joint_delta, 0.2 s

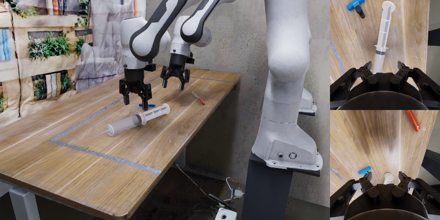R joints 14 13 12 -136 36 156 48, 484 3 99, 6 34 -94, -98 18 1, 83. L joints 0 13 3 -132 -1 144 59, 527 279 106, 0 0 -100, -98 18 0, 82. Camera -5 1186 522, 38 -84 -39, -91 -41 0

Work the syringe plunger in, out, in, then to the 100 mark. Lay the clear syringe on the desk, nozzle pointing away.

R542513505500497547594495 L524538499548498489578496
